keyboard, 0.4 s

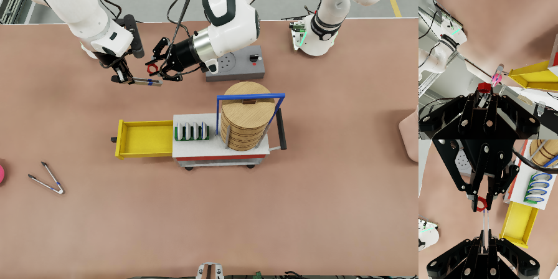R -269 620 443, 6 100 3, 33 1 -94, 16. L -200 613 475, -90 42 -8, 30 51 -81, 32. Camera 933, -2 94 35, 100 2 0

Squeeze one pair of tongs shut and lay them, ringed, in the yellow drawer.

R> a42 f3 s18 i3 q2 l6 x16 L> d1 r6 w1 k11 e6 j4 x32
